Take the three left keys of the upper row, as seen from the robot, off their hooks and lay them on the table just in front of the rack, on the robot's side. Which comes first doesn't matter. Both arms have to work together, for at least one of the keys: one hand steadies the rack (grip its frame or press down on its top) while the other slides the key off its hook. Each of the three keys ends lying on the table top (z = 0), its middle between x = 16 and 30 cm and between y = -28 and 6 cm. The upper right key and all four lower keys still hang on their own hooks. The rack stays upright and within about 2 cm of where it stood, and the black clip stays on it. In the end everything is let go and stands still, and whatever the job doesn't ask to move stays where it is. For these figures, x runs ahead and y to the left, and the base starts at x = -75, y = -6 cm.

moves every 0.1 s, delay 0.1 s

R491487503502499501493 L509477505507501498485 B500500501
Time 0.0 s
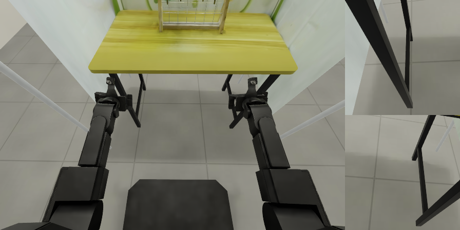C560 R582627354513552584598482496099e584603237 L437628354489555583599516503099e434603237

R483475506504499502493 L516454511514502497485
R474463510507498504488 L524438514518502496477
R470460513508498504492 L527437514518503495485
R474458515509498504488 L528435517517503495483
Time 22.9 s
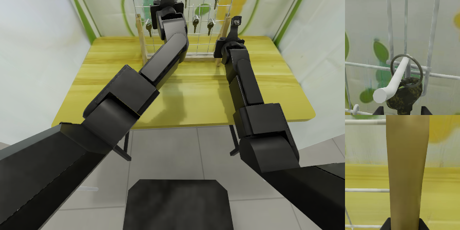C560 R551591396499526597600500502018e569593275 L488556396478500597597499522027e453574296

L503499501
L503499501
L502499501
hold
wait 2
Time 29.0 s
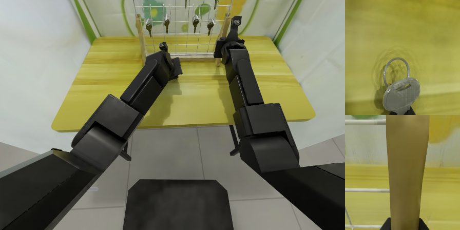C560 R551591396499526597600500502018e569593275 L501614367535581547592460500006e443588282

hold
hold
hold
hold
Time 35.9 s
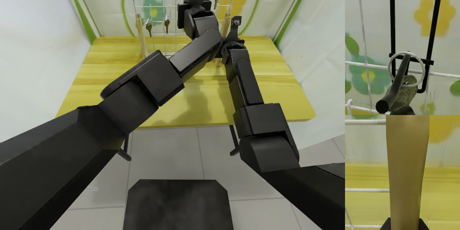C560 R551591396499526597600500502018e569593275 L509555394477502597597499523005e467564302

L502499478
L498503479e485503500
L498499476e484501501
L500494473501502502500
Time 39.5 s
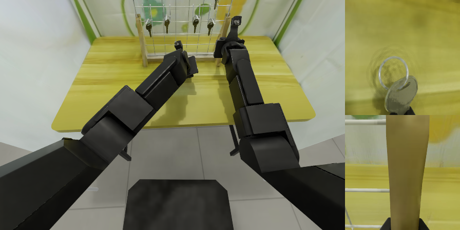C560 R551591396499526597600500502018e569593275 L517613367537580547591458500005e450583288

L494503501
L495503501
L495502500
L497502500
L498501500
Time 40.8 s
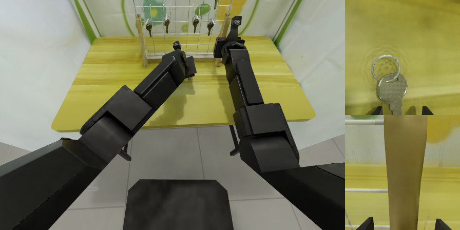C560 R551591396499526597600500501046e569593275 L515614368536581547591459500028e449583288

hold
R500495490 L497486496
R500491480 L493472492
R499489478 L492466496503501500500
R501487476 L490459496508502504500
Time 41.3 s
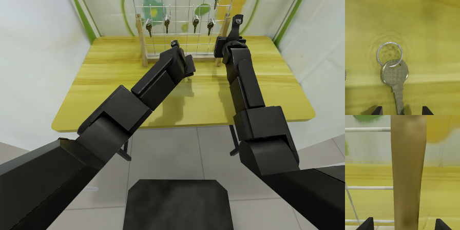C560 R550589392498526597600500501046e569594273 L513610365537582544591458503028e447582289

R503479475 L488455493509501506500
R504467476 L486452489512502508500
R504463479 L484452489515503511500
R503462480 L486454487515504511500
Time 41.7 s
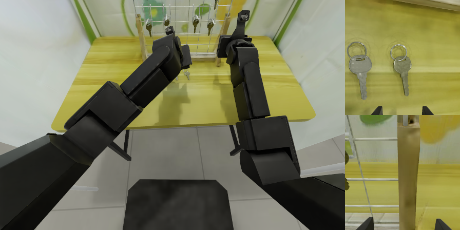C560 R550581384498528596600501501046e570597268 L506596361528581552594467500028e440579291

R502463480 L486455486515503511500
R503478486 L494470491510502506500
R503492493 L502486496505503502500
R504503497 L503496498
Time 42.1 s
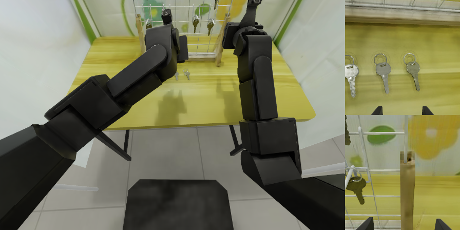C560 R550569378498525597600501502046e571597268 L501583358520576562597478495028e433573294

R504506498 L502497499
R504506498 L502497499
R504505498 L502497499
R503504498 L502497499
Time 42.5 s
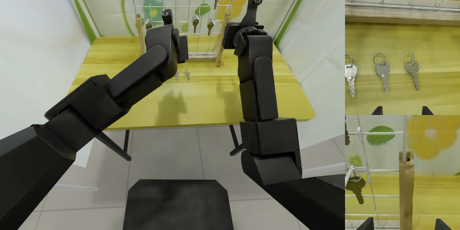C560 R550570378498525597600501502046e571597268 L501583358520576562597478494028e433573294

R501502499 L501497500
L500497501
L500498501
hold
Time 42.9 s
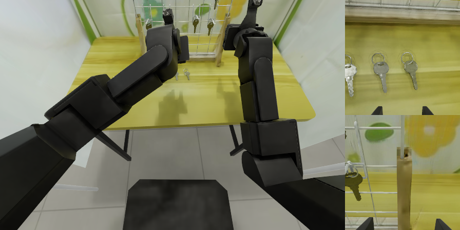C560 R551570378499526597600500501046e571597267 L502583357521575562597478493028e433572294

hold
hold
hold
hold
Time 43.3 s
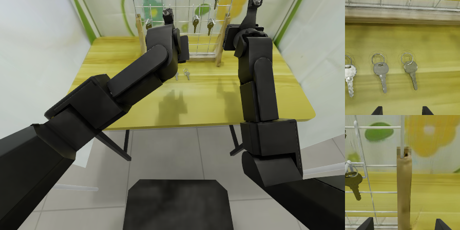C560 R551571378499526597600500501046e571597267 L502583357521575562597479493028e433572294

hold
hold
hold
hold
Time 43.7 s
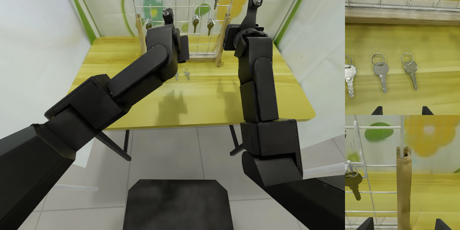C560 R551571378499526597600500501046e571597267 L502583357521575562597479493028e433572294

hold
hold
hold
hold
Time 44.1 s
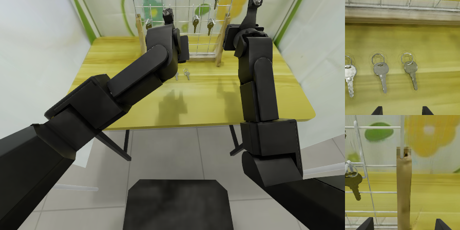C560 R551570378499526597600500501046e571597267 L502583357521575562597479493028e433572294

done
